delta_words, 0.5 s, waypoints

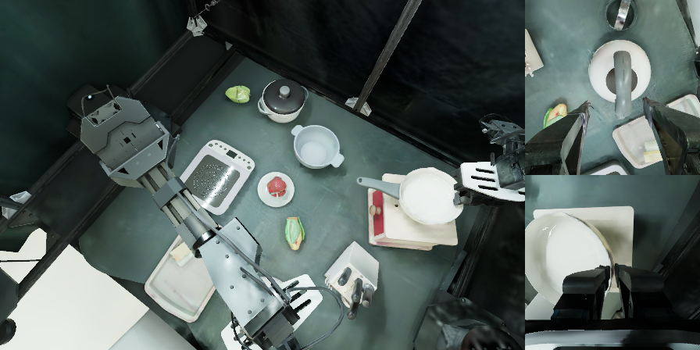R 396 554 148, -8 100 1, 99 8 -14, 4. L 19 555 -55, 11 99 -12, -85 3 -53, 50. Camera 730, 0 94 35, 100 0 0

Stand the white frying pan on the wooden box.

R right 11 down 4 near 6 tipnear 1 close 4 L left 13 down 2 near 1 tipleft 1 open 1
